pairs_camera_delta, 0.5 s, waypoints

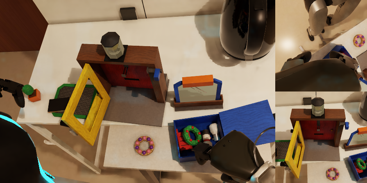R 167 172 615, -21 55 81, -80 -57 18, 43, tips -31 57 128, -29 109 123, -56 44 54. L -299 45 671, 45 61 66, 58 -76 30, 28, tips 7 66 131, 3 101 134, 43 41 59. Camera 708, -20 -47 -86

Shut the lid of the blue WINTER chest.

R: position x=+29 y=+32 z=-6 rotation rx=-3.1 ry=+0.9 rz=+23.4 grip=-20 thumb thumb_x=+1 thumb_y=+9 thumb_z=-1 index index_x=+2 index_y=-6 index_z=-1 middle middle_x=+0 middle_y=+0 middle_z=+0 | L: position x=+0 y=+0 z=+0 grip=-1 index index_x=+0 index_y=-1 index_z=+0
